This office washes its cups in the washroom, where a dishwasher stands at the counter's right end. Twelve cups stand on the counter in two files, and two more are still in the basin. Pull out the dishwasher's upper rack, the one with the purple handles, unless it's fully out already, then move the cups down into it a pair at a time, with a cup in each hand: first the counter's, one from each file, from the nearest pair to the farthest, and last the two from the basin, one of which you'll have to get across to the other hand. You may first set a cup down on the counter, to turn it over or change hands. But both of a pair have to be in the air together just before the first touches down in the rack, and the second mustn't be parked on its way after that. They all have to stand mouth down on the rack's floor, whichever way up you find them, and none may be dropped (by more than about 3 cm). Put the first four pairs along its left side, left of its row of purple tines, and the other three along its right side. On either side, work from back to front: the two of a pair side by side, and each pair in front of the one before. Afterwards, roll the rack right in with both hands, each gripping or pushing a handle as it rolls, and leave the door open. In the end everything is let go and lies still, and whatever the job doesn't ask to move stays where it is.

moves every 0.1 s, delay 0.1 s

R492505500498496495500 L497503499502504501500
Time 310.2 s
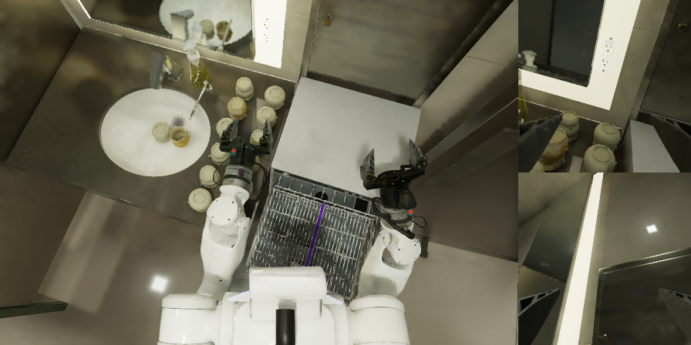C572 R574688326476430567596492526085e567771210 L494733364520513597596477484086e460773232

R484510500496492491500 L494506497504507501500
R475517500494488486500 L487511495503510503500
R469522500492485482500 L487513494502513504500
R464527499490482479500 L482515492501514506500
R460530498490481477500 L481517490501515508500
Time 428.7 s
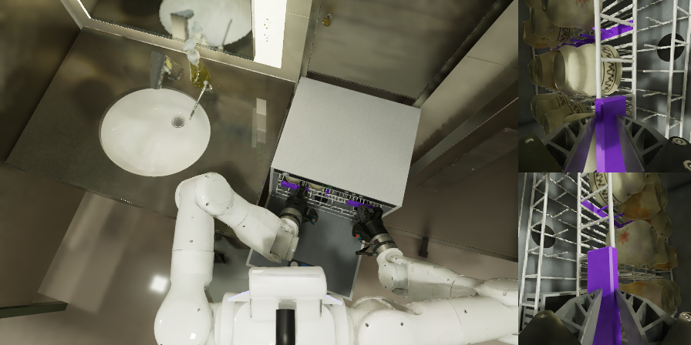C572 R588812318481553583518419556011e632703237 L537812334532561572481579442021e465708301

R501501500500501499535 L499501502500500500526
R499501499499500500523 L500500502500500500516
R499501500499500500505 L501499502
hold
hold
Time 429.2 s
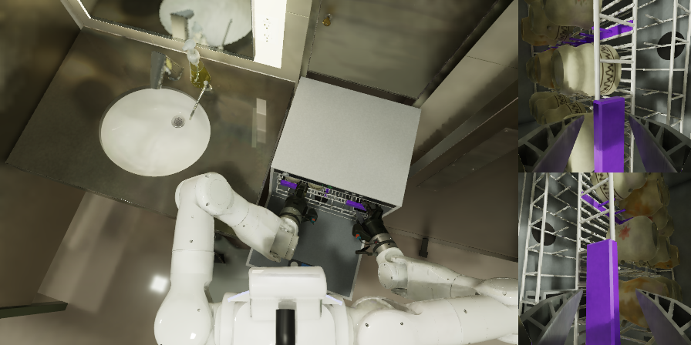C572 R588812318482554582518419556045e632703237 L537813335531561572481579442045e465708301

hold
R501498497 L500498498
R501497495 L499496496
R503493490 L495491489
R502493492 L495493491
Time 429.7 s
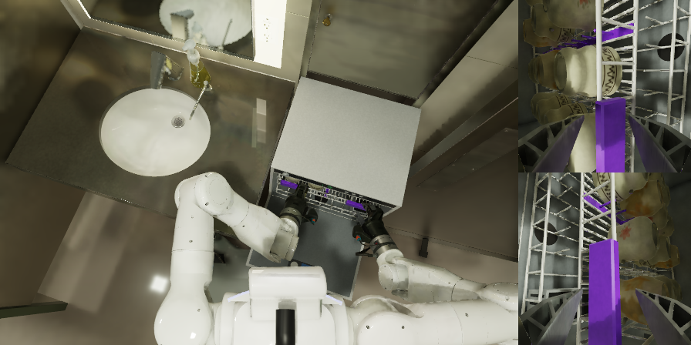C572 R589812315482555582518420557045e632701236 L536811333531561573481579442045e464707301

R503489490 L496491487e504489501
R505484482 L492484481e504484501
R506483472 L491479474
R506484472 L490481473
R506485475 L491482476
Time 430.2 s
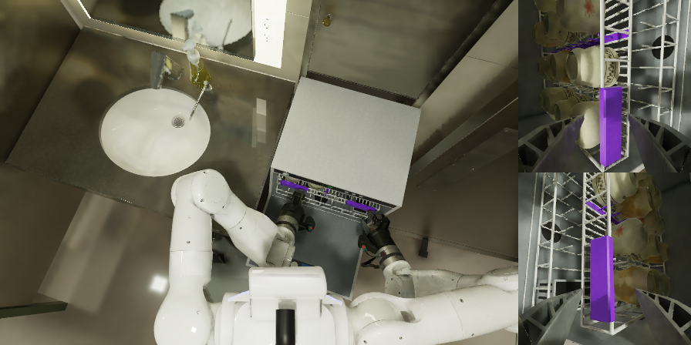C572 R591804305482554583518419556045e630691244 L532803324531561573481579442045e464702301

R505488481 L493486481e505487500
R503491485 L495490485e510485500
R501496492 L498494493
R500499497 L499499497
Re499501504
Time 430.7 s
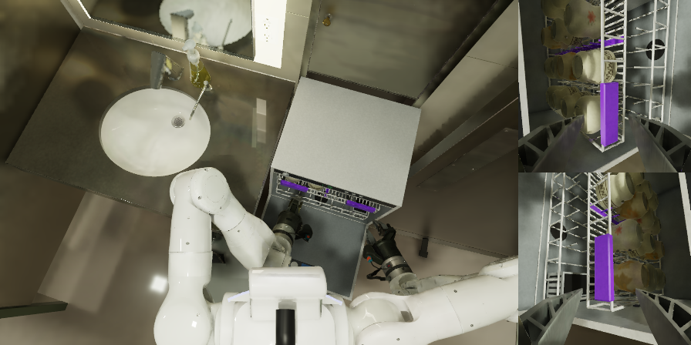C572 R592801299483554582518420557045e628686248 L530799319532561572481579442045e464698301

hold
hold
hold
hold
hold
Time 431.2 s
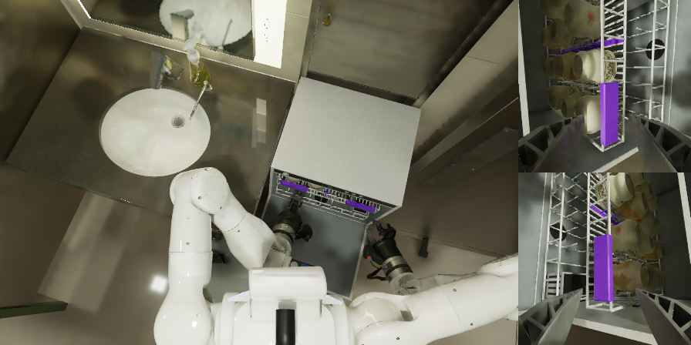C572 R592800299482554582518419556045e627686249 L530799319532561572481579442045e464698301

hold
hold
hold
hold
hold
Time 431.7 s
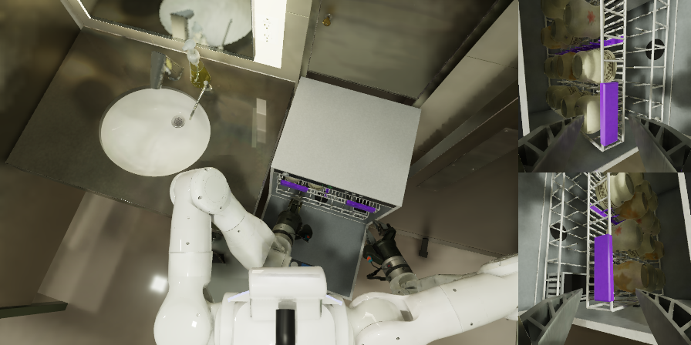C572 R592800299482554582518420557045e627686249 L530799319532561572481579442045e464698301

hold
hold
hold
hold
hold
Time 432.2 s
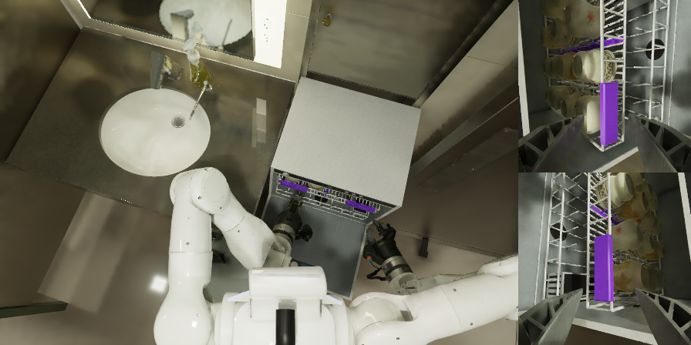C572 R592800299482554582518420557045e627686249 L530799319532561572481579442045e464698301

done
